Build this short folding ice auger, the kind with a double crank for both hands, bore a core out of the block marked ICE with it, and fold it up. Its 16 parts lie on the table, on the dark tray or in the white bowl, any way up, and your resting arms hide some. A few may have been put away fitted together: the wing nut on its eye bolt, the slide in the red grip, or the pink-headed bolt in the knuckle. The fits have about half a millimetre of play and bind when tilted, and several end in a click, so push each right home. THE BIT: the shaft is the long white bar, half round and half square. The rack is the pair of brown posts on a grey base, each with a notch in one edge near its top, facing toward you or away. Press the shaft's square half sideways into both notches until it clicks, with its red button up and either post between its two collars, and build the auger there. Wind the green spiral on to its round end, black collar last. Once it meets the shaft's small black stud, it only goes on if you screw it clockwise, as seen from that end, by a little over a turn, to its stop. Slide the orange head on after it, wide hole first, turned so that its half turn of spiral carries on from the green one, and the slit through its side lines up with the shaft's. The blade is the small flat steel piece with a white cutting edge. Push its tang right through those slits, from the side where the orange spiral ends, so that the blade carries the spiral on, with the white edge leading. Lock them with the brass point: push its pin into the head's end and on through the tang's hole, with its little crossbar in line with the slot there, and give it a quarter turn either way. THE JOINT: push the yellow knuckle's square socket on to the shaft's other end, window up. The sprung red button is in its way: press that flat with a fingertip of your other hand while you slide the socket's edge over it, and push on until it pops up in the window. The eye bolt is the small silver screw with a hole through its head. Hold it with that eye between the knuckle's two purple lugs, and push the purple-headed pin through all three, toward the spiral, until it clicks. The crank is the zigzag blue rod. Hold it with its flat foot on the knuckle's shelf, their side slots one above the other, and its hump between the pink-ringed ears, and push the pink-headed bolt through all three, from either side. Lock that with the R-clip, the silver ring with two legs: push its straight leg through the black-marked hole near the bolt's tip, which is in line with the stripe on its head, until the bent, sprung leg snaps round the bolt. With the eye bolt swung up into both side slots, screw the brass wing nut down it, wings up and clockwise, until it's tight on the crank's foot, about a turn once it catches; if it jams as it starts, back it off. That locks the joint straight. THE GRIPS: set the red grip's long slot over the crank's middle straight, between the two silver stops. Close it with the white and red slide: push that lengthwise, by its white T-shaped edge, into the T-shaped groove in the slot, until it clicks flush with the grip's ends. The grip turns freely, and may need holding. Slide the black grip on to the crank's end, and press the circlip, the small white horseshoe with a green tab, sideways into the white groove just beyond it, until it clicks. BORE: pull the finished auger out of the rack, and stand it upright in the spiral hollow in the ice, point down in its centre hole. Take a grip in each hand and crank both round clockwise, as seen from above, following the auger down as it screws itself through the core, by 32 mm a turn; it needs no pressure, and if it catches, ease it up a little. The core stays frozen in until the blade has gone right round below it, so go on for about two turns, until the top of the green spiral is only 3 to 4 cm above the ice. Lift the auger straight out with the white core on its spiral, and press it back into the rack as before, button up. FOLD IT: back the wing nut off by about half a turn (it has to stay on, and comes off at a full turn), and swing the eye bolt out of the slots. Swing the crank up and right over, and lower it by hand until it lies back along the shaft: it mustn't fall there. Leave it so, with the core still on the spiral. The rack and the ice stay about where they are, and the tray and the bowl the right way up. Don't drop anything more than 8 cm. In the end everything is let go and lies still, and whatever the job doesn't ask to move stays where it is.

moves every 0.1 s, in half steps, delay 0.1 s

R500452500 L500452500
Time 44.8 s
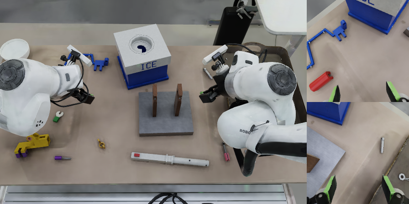C559 R554686376481584551581485556085e602579248 L442690375518587545584511447085e394579252

R500404500 L500402500
R503374495498502500500 L497370495498498500500
R508386494496506501500 L494382492496494501500
R516398494493516502500 L491394494492486500500
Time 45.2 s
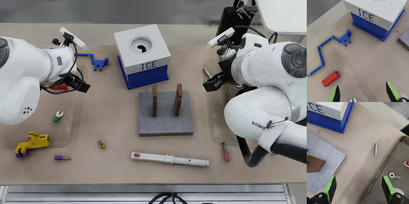C559 R554664375481584551583486554085e605581238 L441668374518587545585510448085e391580241

R523396489489524502500 L490390491488478499500
R534394479485532501500 L481386483485468501500
R538396478483540504500 L478390480482462500500
R542398477481544504500 L478390480482460500500
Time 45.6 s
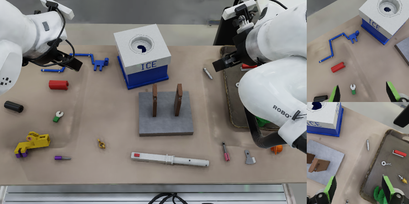C559 R561642372490588546594493534085e604583230 L438644371509592539595504468085e391581235

R541398477481544504500 L479388483480462499500
R541398477481544504500 L478388482480460499500
R541398477480542506500 L479388485480460499500
R523442489489524503500 L490434491489478502500
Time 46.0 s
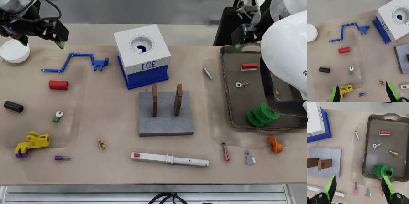C559 R570621367499594535600500502085e601583229 L433621368501596527600499498085e394581236

R504482499496506499500 L499482498498496501500
R496512501 L503512503
hold
R502494500 L500496498
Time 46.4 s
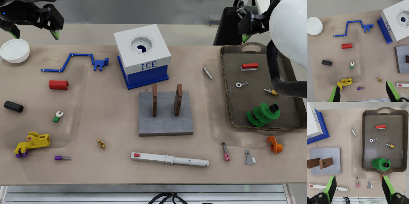C559 R570619367500594533600500500085e599582231 L433619368500596526600500500085e395580239

hold
hold
hold
hold
R472534479495482495489
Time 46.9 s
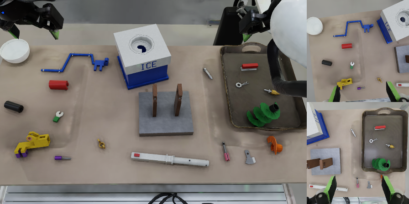C559 R570619367500594533600500500085e600582231 L433619367500597526600500500085e395580239

R444568460491464487489
R426588449491460487479
R435580455492460490488
R439578456490460491478
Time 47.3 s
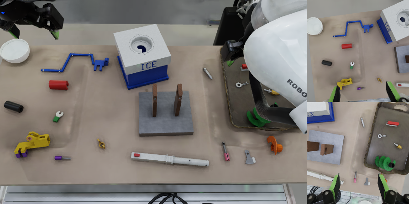C559 R559632358501596527597492525067e601583229 L433619367500596526600500499085e395580239

R435580455490460491488
R430582456492458492478
R432582457492458492487
R432580457489460493483
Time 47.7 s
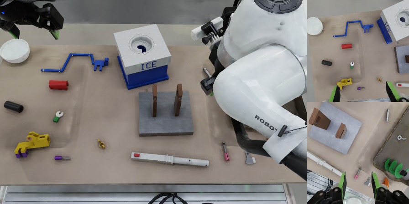C559 R544651347501598519581488558041e603582231 L433619367500596526600500499085e395580239

R433580455489460495492
R432580457489458495495
R433580455491458496500
R431580454490460498500
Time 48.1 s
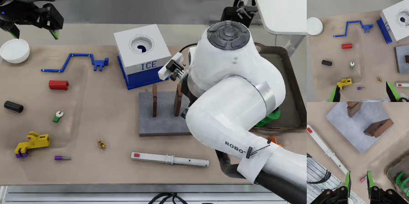C559 R530668337502599511558490581032e602581238 L433619367500596526600500499085e395580239

R433580455488460497500
R432580457488458497500
R428580456490458500500
R430580456489460502500
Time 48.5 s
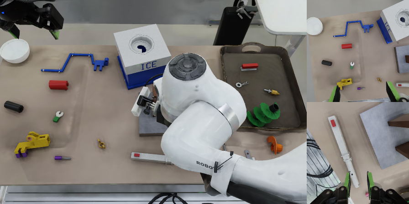C559 R516685327502600503529496596033e597579248 L433619367500596526600500499085e395580239

R433580455487460501500
R461546476494476501500
R484512496
R505490505
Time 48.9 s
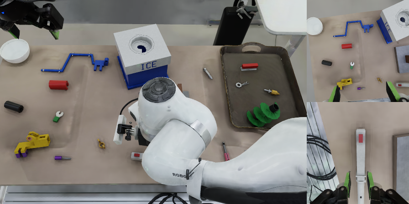C559 R507696321502600498511502599033e591579257 L433619367500596526600500499085e395580239

R503498497
R499504498
hold
hold
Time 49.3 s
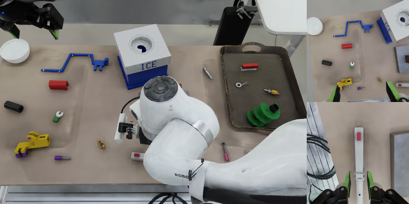C559 R507695321502600499511501599033e592579256 L433619367500596526600500499085e395580239

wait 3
R500526500
R500548500
R500544502
R499530504
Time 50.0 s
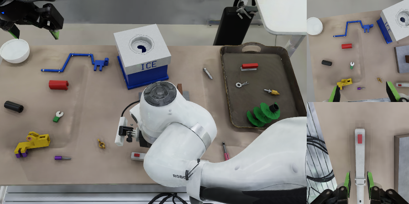C559 R507702321502600498511502599033e590580258 L433619367500596526600500499085e395580239

R501522502
R502532500
R501522502
R501514502
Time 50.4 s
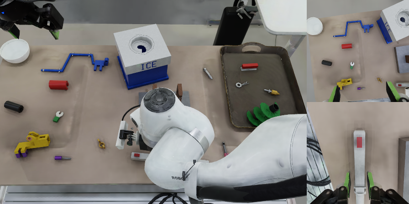C559 R507708321501600498511502599033e588580262 L433619367500596526600500499085e395580239

R502512500
R502516500
R501516502
R503514503
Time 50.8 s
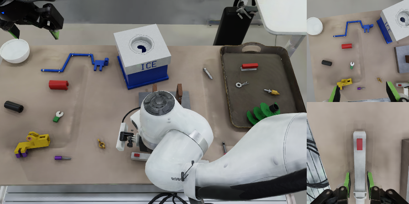C559 R507710321501600498511502599033e587581264 L433619367500596526600500499085e395580239

R503516503
R501510502
R501504502
hold
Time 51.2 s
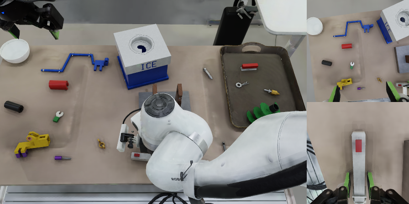C559 R507712321501600498511502599033e586581265 L433619367500596526600500499085e395580239

hold
hold
R502500500500500500466
R500500500500500502466
R500500500500500502470
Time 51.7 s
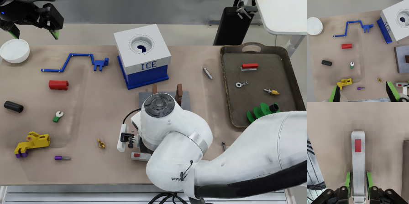C559 R507712321501600498511501599021e586581265 L433619367500596526600500499085e395580239

R500500498500500500479
R500500498500500500479
R502500499500500500479
hold
hold
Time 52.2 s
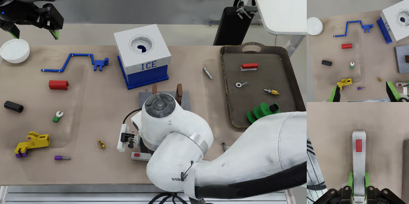C559 R507712321501600499511501599021e586581264 L433619367500596526600500499085e395580239

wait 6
R500478500
R500454500
R500438500
R500442500
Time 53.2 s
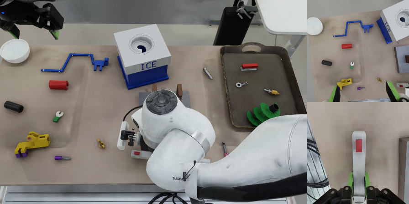C559 R507707321500600499511501599021e588580262 L433619367500596526600500499085e395580239

R500472500
R500492500
hold
hold
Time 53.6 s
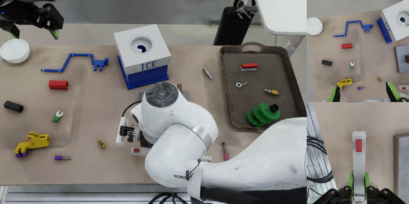C559 R507701321501600498511501599021e590580258 L433619367500596526600500499085e395580239

hold
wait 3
R511470531500494500490 L524528502484520490500
R521442565502490500490 L549556503468542478500
R531422584501488502490 L558572516464548471500
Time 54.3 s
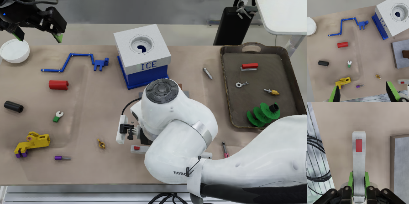C559 R509695328500600499507501600021e591580258 L438625366511598514598491484085e395580244

R530430573500486502490 L556564516468546470500
R525434568500486502490 L559558504473546467500
R523430574500488500490 L556558507474546463500
R514456561500492500490 L555562511476544461500
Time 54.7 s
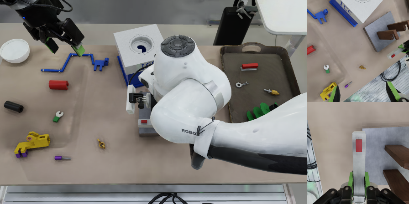C559 R515680344499600500498500600021e593579260 L450639369535593485582462457085e397579263

R503484546 L557560512477544459500
R497504536 L559558510480542454500
R499498539 L557560512481540452500
R501498523 L555560511483538451500
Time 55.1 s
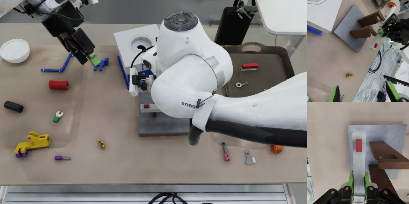C559 R515678353499600500497500600021e591580264 L463654370554573458548433443085e401585284

R501498506 L555558511486536449500
L554558513486530445500
L554558513487528443500
L531532509491516467500
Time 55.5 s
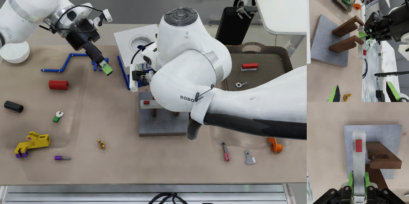C559 R515678354499600500496500600021e591580266 L475667371565543438502417445085e405594302

L507504506498504493500
L494480501
L495492497
L500510500
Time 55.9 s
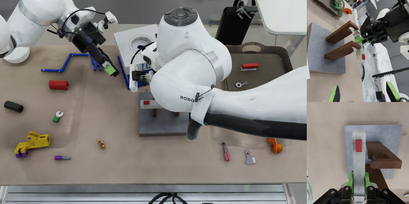C559 R515678354499600500496500600021e591580266 L476667372565541436499416445085e405598308

L501504502
L501494502
hold
hold
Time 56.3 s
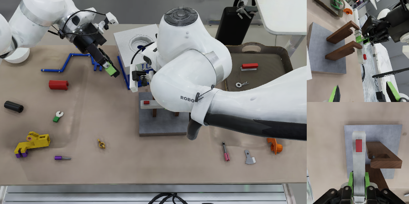C559 R516678354499600500496500600021e591580266 L476667372565541436499416445085e405599308

hold
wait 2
R499502512
R498502524
R497502530
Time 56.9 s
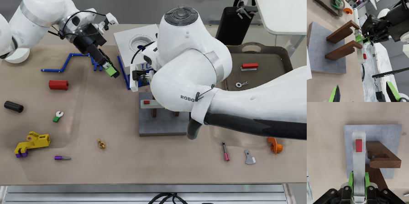C559 R516678355499600500496500600021e590580266 L476668372565541436499416445085e405599308

R496502524
R497500520
R500502525
R500502525
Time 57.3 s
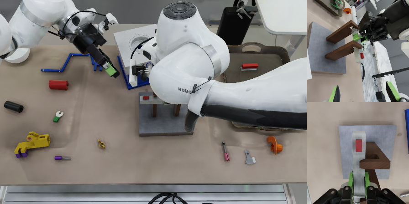C559 R515678360499600500496500600021e589581270 L476668372565541436499416445085e405599308

R499502520
R499502514
R500502516
R500502518
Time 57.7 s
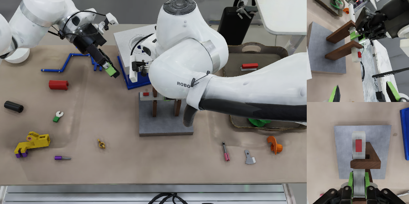C559 R515678362499600500496500600021e588582272 L476668372565541436499416445085e405599308

R500502516
R500502510
hold
hold
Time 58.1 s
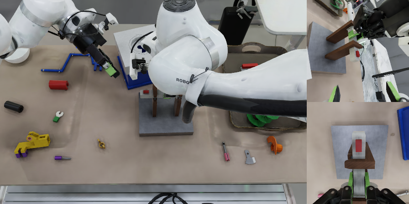C559 R515678364499600500496500600021e588582273 L476668372565541436499416445085e405599308

hold
hold
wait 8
R500500502500500500514
R500500502500500500507
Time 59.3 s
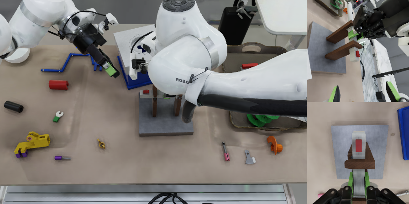C559 R515678364499600499496500600021e588582273 L476668372565541436499416445085e405599308

R500500500500500500513
R499500494498500500507
R499498494500500500505
R501498494
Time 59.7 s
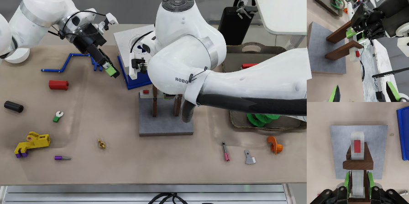C559 R515678365499600500496500600034e588582274 L476668372565541436499416445085e405599308

R501500494
hold
hold
hold
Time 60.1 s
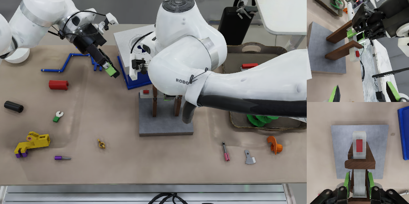C559 R515678364499600500496500600034e588582272 L476668372565541436499416445085e405596305

hold
R500470500 L470484495505490524500
R500438500 L438468491509478549500
R521432499498514501500 L424450484515470559500
R542450498497528505500 L433460480514468555500
R572480499498544508500 L438478485513464550500
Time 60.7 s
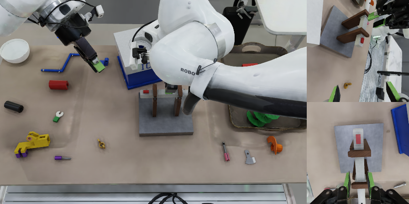C559 R517667364498600500504500600034e590581269 L463660371556566450536426443085e402588292

R584488493498554510500 L433472486515462549500
R591494491497558512500 L430462485518460545500
R588496494495558511500 L432462484520458544500
R588498494493558511500 L433470488521456540500
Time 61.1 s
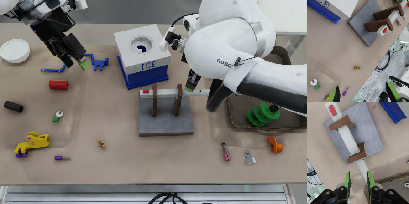C559 R535664363490600500544505590034e597579259 L448652369540588473574452453085e397580271

R586500494491558510500 L431466486524456539500
R588504494491558512500 L430466485526454535500
R587504496491556512500 L429466487529452534500
R586508494489556512505 L431466486532452530500
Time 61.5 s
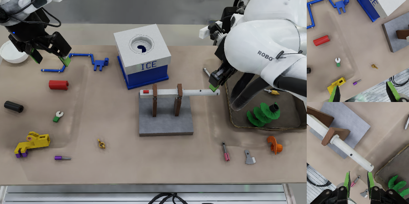C559 R557665362480598499581517556034e602579249 L431643366515599504597486481085e393579248

R586508494487558509505 L429466487532454528500
R586512494485556511500 L461482493519474517500
R586512494485556511500 L490500498505494503500
R586516494483556510500 L505508505
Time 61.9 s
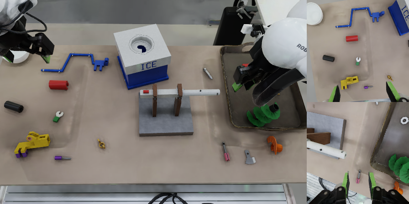C559 R573666362473596500595526519039e603579245 L422638364499598520600501500085e393581235

R586518494483556510500
R586522494481554512500 L503498497
R588524494481554512500
R585526498479554511500
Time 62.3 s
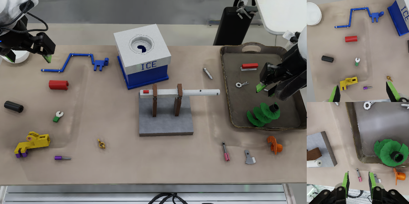C559 R595671360464593500589534468039e604579245 L423639365500598520600500500085e393581236

R585528498477554511500
R587532496475552510500
R587532498475552510500
R547516501486528507500
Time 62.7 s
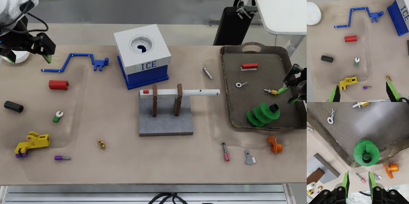C559 R611677360458591500568532434039e605579250 L423639365500598520600500500085e393581235

R510502502497506503500
R489494502
hold
hold
